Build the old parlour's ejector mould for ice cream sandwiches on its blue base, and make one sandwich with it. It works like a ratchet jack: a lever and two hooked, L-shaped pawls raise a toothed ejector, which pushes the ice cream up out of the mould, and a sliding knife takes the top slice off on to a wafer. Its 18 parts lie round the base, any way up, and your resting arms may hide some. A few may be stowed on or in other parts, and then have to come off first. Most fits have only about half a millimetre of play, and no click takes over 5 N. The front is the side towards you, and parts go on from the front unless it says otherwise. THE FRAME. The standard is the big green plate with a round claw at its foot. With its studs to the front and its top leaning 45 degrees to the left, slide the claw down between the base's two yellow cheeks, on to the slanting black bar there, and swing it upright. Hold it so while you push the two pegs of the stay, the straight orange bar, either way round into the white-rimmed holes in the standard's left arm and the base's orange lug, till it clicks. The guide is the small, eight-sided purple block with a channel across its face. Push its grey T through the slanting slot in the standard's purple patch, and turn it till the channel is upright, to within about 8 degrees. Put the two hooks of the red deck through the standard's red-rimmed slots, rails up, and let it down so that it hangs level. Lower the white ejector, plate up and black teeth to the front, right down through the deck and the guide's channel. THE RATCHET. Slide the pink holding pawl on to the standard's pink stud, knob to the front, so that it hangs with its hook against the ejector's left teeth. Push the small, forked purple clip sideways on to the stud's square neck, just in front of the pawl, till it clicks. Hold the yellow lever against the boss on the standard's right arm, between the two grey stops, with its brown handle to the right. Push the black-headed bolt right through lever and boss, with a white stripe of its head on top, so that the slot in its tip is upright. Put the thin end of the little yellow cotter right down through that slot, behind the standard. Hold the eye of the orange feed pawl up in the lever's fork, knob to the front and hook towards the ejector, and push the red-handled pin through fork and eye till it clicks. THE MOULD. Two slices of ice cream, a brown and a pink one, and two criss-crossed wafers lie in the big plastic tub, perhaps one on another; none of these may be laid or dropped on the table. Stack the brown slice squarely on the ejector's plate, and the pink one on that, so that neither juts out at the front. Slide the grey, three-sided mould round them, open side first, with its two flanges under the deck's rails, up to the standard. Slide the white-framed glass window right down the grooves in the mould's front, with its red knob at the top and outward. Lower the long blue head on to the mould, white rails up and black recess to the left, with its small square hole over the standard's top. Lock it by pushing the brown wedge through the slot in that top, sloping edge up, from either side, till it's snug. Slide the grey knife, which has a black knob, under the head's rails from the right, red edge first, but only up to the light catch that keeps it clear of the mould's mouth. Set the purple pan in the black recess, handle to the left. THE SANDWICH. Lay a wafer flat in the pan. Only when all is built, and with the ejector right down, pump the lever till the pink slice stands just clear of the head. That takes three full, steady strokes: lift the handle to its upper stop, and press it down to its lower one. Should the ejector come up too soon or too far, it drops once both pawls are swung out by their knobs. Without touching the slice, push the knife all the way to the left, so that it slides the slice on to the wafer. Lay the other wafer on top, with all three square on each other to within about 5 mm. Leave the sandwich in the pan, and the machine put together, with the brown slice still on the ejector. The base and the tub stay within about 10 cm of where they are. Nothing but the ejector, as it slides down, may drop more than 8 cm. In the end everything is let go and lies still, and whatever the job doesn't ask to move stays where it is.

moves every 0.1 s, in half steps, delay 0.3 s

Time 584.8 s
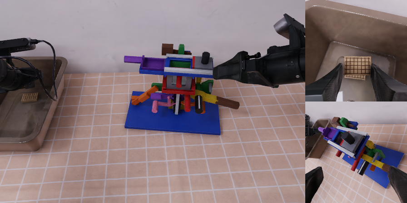C547 R539586352431554547572554544100 L406617386486577562597500522043

R493504493 L620426519503516503500
R493504493 L641438504497518503500
R494506491 L656446492494520503500
R496506493 L661446478493520504500
R496504496 L661444470494518506500
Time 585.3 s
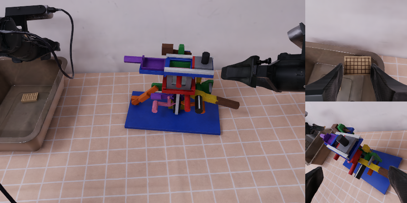C547 R542587353428546552569556546100 L424599394491572569599501512043

R499502499 L653442461496516507500
L646440454496514507500
L630442450497510506500
L618444446499508504500
L605446441500506506500
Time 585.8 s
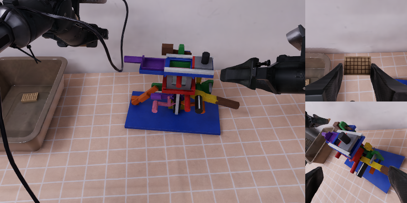C547 R541587352427546551568557546100 L458588391499574568600504497043

L598446440501504504500
L589448437
L584452434500500503500
L571474433496500507500
L560494435493500510500
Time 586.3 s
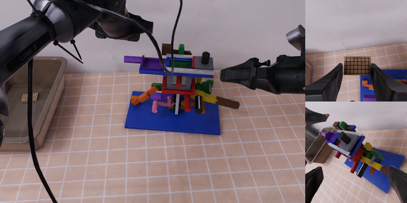C547 R541587352427546551568557546100 L483578382502573568599507489043

L540522446491498511500
L524544456490498513500
L510560470490496510500
L502570479490496510500
L500550489494496506500
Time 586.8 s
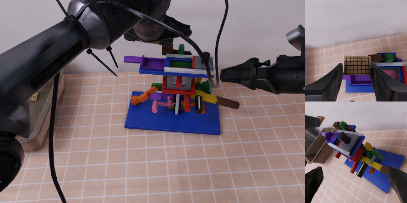C547 R541587352427546551568557546100 L498574370501574567599511487043

L500526494
L500508497
L500504497
L500502494
L500502494
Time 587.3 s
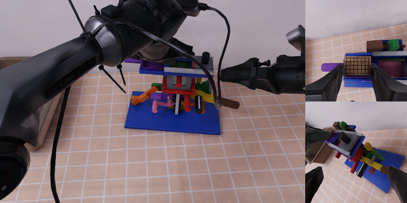C547 R541587352427546551568557546100 L499584367497577563598514488043

L499502496
hold
hold
hold
hold
